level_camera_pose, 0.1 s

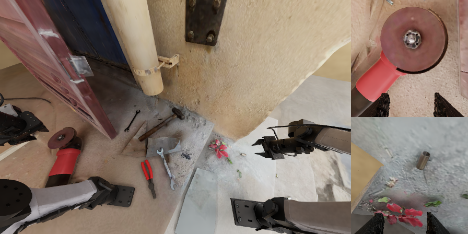R 403 550 167, -27 94 20, 6 23 -97, 40. L -555 322 172, -35 92 19, 58 5 81, 41. Camera 849, -4 81 58, 100 5 0
R601637292473594520506523403040 L361581293465592519558505581041

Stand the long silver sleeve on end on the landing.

R599647292462590520484514402040 L343581295458588520547502588040
